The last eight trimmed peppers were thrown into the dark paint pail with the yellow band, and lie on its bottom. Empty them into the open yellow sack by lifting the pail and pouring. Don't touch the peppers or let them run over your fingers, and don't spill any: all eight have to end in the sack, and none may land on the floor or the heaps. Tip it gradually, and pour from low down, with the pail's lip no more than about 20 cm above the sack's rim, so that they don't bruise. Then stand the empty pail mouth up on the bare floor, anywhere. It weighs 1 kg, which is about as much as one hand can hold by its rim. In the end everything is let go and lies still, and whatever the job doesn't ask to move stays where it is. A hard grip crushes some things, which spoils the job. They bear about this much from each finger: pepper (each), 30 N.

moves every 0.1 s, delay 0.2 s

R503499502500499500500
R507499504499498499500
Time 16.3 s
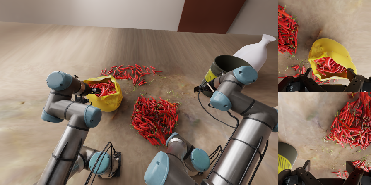C552 R607644364498589546400500496088 L426642359497587549400500495088

R516497510498495499500
R525495515497493498500
R538494523495489497493
R549492529493486496493
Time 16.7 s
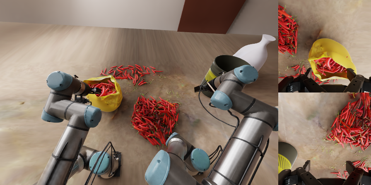C552 R609644365498589545400501494088 L426642358497587549400500495088

R562492536492482495487
R571492542490480494487
R578493546490478493487
R582494548489477493488
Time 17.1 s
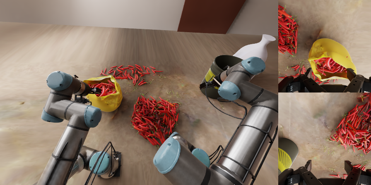C552 R619642372496591540402503483081 L426642358497587549400500495088

R584496550489476493487
R585498550489476493489
R586501551489475493487
R586503551489475493488
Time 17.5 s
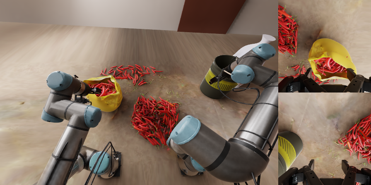C552 R638640384495595531407507464070 L426642359497587549400500495088

R586506551489475493486
R586508550488475493487
R586512550488476493491
R585515550488476493493
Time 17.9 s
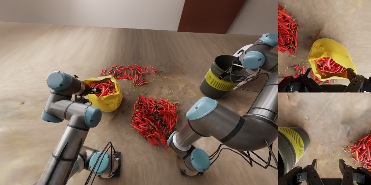C552 R658641396495598521417508445058 L426642359497587549400500495088

R580517548489477493500
R575519545490478493500
R564519539492481494500
R555518533493484495500
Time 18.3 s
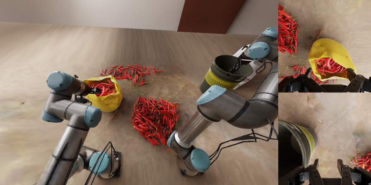C552 R681644410499599510432506427050 L426642359497587549400500495088

R541515525494488497500
R530512518496491498500
R519508512497494499500
R511505507498496499500
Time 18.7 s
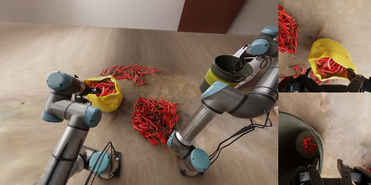C552 R693647417501600505441505420050 L426642359497587549400500495088

R506503504
R503502502
hold
hold
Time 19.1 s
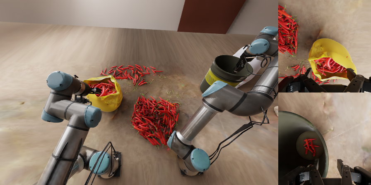C552 R696649419502600503444504417050 L426642359497587549400500495088

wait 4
R499503500
R499508500
R500519501
R500529501
R500536501501500500493
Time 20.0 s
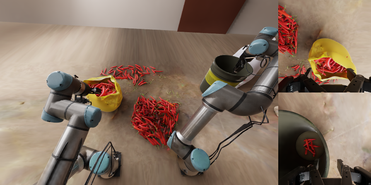C552 R696651420502600503445503417050 L426642359497587549400500495088

R500541501501500500493
R500538501501500500487
R500535501501500500487
R500528500500500500489
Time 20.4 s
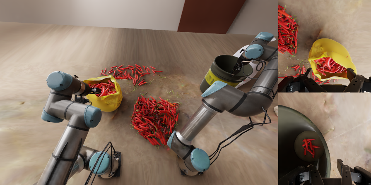C552 R697659420502600503445504417047 L426642358497587549400500495088

R500523500500500500490
R500519500500501500492
R500516500500501500493
R500513500500501500494
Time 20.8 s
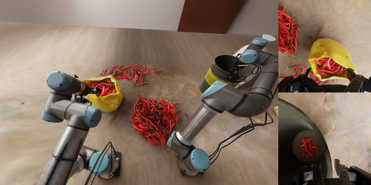C552 R697666420502600503445504417035 L426642358497587549400500495088

R500511500500500500495
R500507500
R500504500
R500502499501500499471
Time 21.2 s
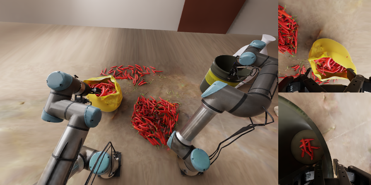C552 R697670420502600503444503417029 L426642358497587549400500495088

R499500499501500499472
R499499499500500499472
hold
R500499500500500500484
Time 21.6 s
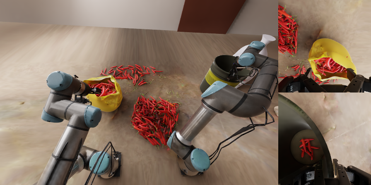C552 R697671420502600503445504417022 L426642358497587549400500495088

R500499499500500500492
R500499499500501500492
R501499499500501500492
R501500500
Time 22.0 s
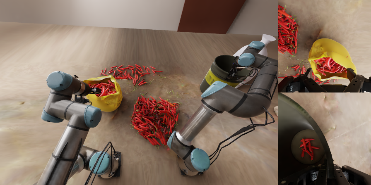C552 R696671420502600503445504417008 L426642358497587549400500495088

hold
hold
hold
hold
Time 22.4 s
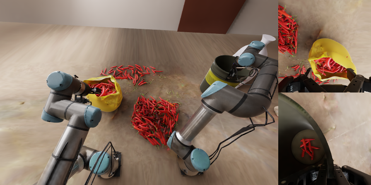C552 R696671420502600503444504417008 L426642358497587549400500495088

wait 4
R498499500500499500492 L502499501
R497496501500498500492 L504499503
R492489502500496500492 L510498507499498499500
R488482503500494500492 L515496511499497498500
R480471506500491500492 L524494517498496497500
R474462508501488500493 L531493522497495497500
R466453511501485500493 L541491529497493496493
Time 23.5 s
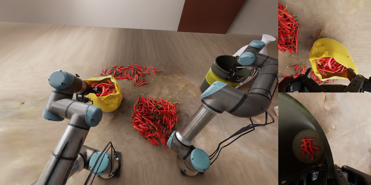C552 R696669420502600503446504416007 L428642360498587548400501494088

R460446512502482500493 L550489535496492495493
R453444515502479500492 L557488540495491494490
R449446515502476499492 L563487544495490494490
R445453516501475499492 L567488546495489494491
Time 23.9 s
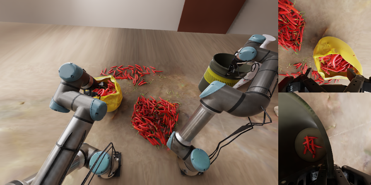C552 R689660422501600503456503410008 L436640367498589546401504489085

R443459517501474499492 L569488548495489494493
R442468517501473500492 L570489548494489493491
R441475518500473500492 L570489548494489493493
R441481518500473500492 L569490548494489493491
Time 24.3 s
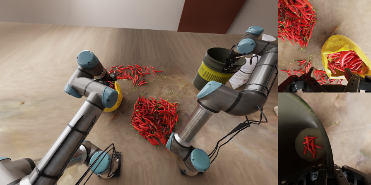C552 R677650426501600503474503403008 L452637378499591542402508480077

R441485518500473500492 L569491548494489493492
R441488518500473500492 L568492547495489493492
R441490518501473500492 L568492547495489493493
R440492518501472500492 L567493546495489493492
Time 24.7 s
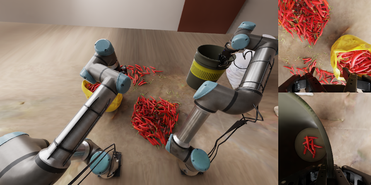C552 R663646430500600503496503400008 L468634390501593538405513471069

R440493518501472500492 L566494545495489494493
R440495518501472500492 L565495545495489494492
R440496518501473500492 L565496544495490494493
R440497518502473500492 L564498543495490494491
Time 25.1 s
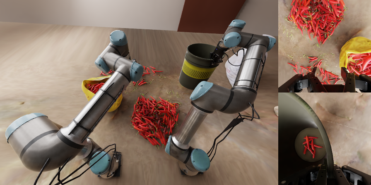C552 R650645434499600502519502402008 L484632401503594534409517461062

R440498518502473500492 L563498543495490494493
R441500518502473501492 L561499542495490494493
R441501517503473501492 L561500542495490494494
R441503517503473502492 L559501541495491494500
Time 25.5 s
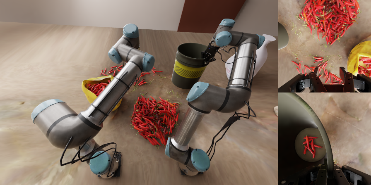C552 R636645438499600502540503408008 L499632412505595531414520453055

R440506517503473502492 L559502540495491494500
R440509517503473502492 L558503540495491494500
R440512517503473502492 L557504539495491494500
R441517517503473502492 L555505538495491494500
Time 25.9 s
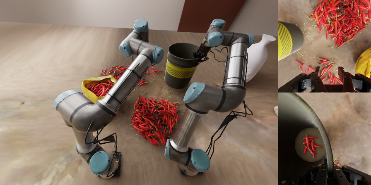C552 R623646441497600503559505420008 L513631422508596527419522446050

R443522517503474502492 L553505536496491495500
R447526515503476502492 L547506532496492495500
R452529514502478502492 L542506529497493496500
R459529512502482502492 L535506524497495497500
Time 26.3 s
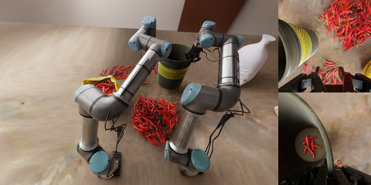C552 R608651446494600504577507436008 L528632433511597524425524438050

R465527510501484501492 L529505520498496497500
R473522508501488501492 L522504514498497498500
R480517506501491501492 L516503510499497498500
R486510504501494501492 L510502506
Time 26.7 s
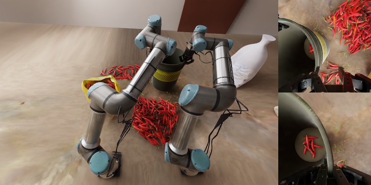C552 R600658448493600504584508447008 L535633438512597523428524435050

R490506502501497501492 L506502504
R493502502 L503501502
R495500501 L502501501
R495499501
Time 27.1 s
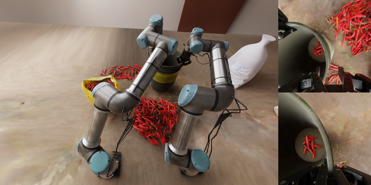C552 R597661449492600504587509452008 L538634440513597522430525433050

R496498501
R496498500
R497498500
R498498500
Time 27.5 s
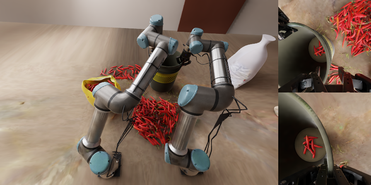C552 R596661449492600504587509452008 L538634441513597522430525433050

R499498500
hold
hold
hold
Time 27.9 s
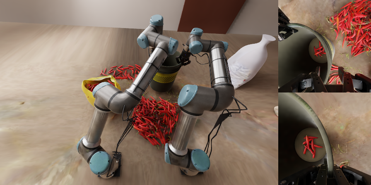C552 R595661449491600505587510452008 L538634440513597522430525433050

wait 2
R501504500
R500508500499500499492
R499513500
R498518500
R497519501
R498518501
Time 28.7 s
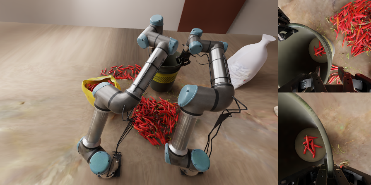C552 R595663449492600504588509453008 L538634440513597522430525433050

R498515500
R499513500500500499492
R499511500
R499509500
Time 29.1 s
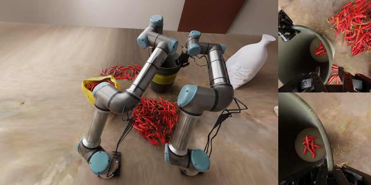C552 R595667449492600504588509453008 L538634440513597522430525433050

R500507500
R500505500
R500503499
R500502499
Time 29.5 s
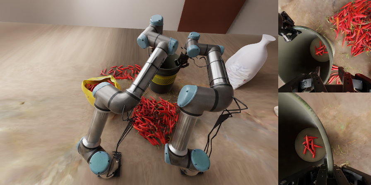C552 R595668449493600504588508453008 L538634440513597522430525433050

hold
hold
hold
hold
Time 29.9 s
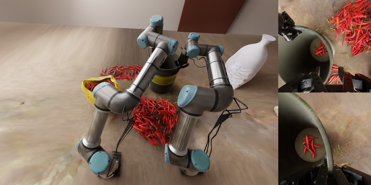C552 R595669449493600504588508453008 L538634440513597522430525433050

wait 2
R500500500500500500537 L500505500499500501500
R501500500500500500537 L500509501498500501500
R501500500500500500537 L501522502496500502500
R501500500500500500537 L502534504494500503500
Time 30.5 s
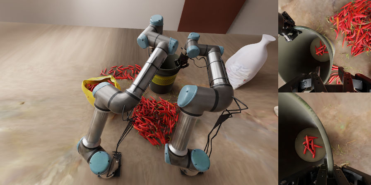C552 R595669449493600504588508452008 L538634440513597522430525433050

R500496500499500500528 L502546505492500505500
R500491500499500500514 L502555505490500506500
R499476500 L502560504489500506500
R500465500 L501563503488500507500
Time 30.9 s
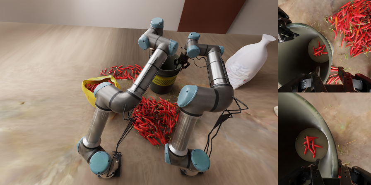C552 R595668449493600505588508453045 L539641441511598518430521432050

R500448500 L501559502489500506492
R500436500 L501555502490500505492
R502437496499501501500 L501547501493500504487
R504442492499502502500 L501540501495500503487
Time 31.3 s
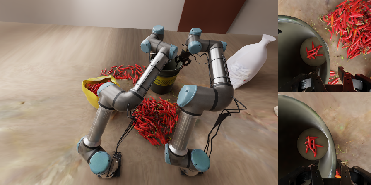C552 R595657449493600504588508453045 L539656442505600508429510430050

R511457476496505506500 L500533501496500502489
R519470462495509510500 L500527501497500501492
R527482446492513514500 L500523501498500501493
R532489435491516517500 L500520501499500501494
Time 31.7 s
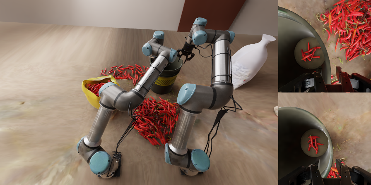C552 R596644446490600503586510450045 L539665442503600504429505430037

R532494435491516517500 L500516500499500501495
R530498439492515516500 L500511500
R523499451493512513500 L500507500
R518500461495509510500 L500505500
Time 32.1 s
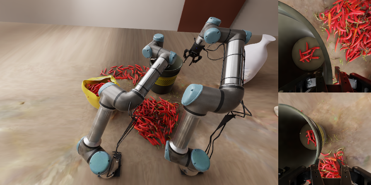C552 R603641433479598498579516441045 L539669442503600503429504430032

R512501475496506506500 L500503500500500500470
R507501484498503504500 L500502500500500500470
R504501492 L500501500500500500470
R502501496
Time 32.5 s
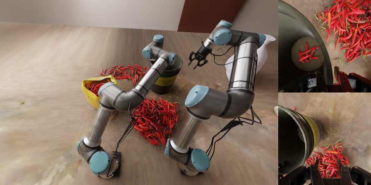C552 R608641423470595496572520433045 L539671442502600503429504430030

R502501498 L500500500500500500481
R501502499 L500500499500500500490
R501502499 L500500500500500500490
L500500500500500500490
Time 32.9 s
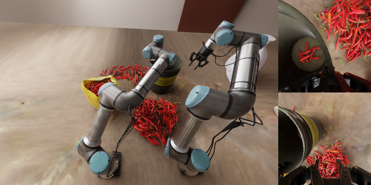C552 R608641422469595496571520433045 L539671442503600503428504430010

L500500500
hold
hold
hold
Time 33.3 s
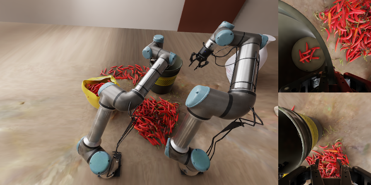C552 R609641422469595496571520433045 L539671442503600503428504430010

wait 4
R500500501500502500500 L498498499500501500490
R501501501500504500500 L497495499500502500490
R502504502499508501500 L493487496500505499490
R502507503499512501500 L489479494501508499490
R503510505499516502500 L484466491501512498490
R504513507499520503500 L479457488502515498491
R503515509499524504500 L474447484502520497492
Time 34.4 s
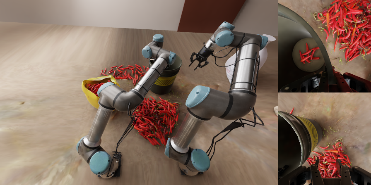C552 R609642423468595497567520429045 L538669441503600502426504433009

R503518510499527504500 L471438480502524497492
R501520511498530505500 L467436477502527497492
R499521511498531505500 L465436475502529497492
R496522512498532505500 L464441473501531499492
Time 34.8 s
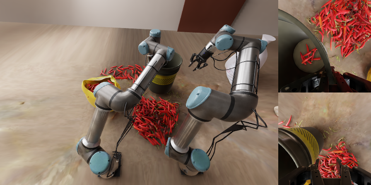C552 R610646425466594503549521416045 L531656437505600502415505447008

R493523512498532506500 L463446472501531500492
R488523513498531506493 L464453472501532501492
R484523513499529506493 L465458472501532502492
R478523513499528506489 L466464473501533503492
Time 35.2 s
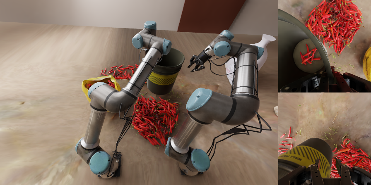C552 R609651427464593510527521406045 L524644431506600501406506467008

R473523514499526505489 L467468475501533504492
R469523514499525505490 L469471478501533506492
R466523514500524505492 L470474480501533507492
R462522514500522505491 L472476484502532508492
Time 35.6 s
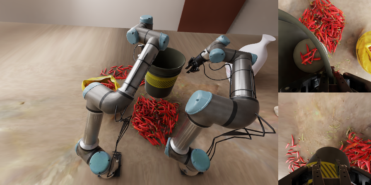C552 R604656431463591518503521402037 L516636425503600500400503494008

R460522514501521506492 L474477487503532508492
R457522515501520506492 L476478490504532509492
R456522515501520506493 L477478493504532509492
R454522514501519507493 L479478497505532510492
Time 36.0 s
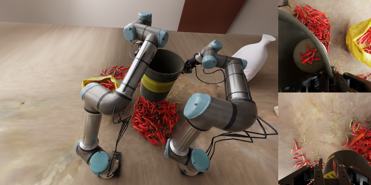C552 R596661434464590526483521404028 L509631420497600501402496521008

R453522514502519507493 L481478500506532510492
R453522513502519508493 L482476505507531510492
R453522513502518508494 L484474508508531510492
R452522513502518509492 L485473513509531510492
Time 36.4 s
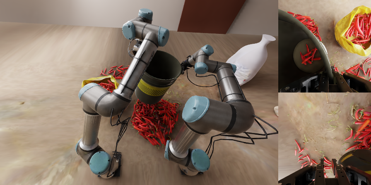C552 R584667438464587534465520409021 L503625419488599508414486548008

R452522513503517510493 L487471517509531510492
R451522513503517511492 L487470521510530510492
R451523513503516512493 L488468523511530510492
R450523512503516513492 L487466526513530509492
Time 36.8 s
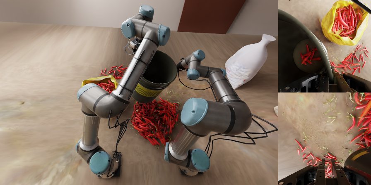C552 R574671441463584540451520415015 L499620422484597516428477566008

R449522512503515513494 L487466528514530508492
R447521512503514514493 L485466530514529508492
R445520511503512515493 L483466531515529507492
R443519511503511516493 L479466532515529506492
